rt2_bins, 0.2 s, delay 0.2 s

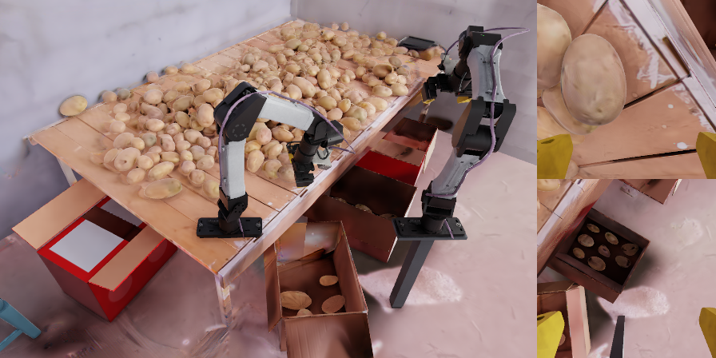R 269 -360 750, 44 -2 -90, -1 -100 2, 94. L 174 97 538, 30 18 -94, -92 -19 -33, 82. Camera -747 198 1325, 75 -1 -66, -1 -100 0

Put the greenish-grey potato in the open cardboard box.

0 128 128 128 128 128 128 0 133 129 128 128 127 128 34
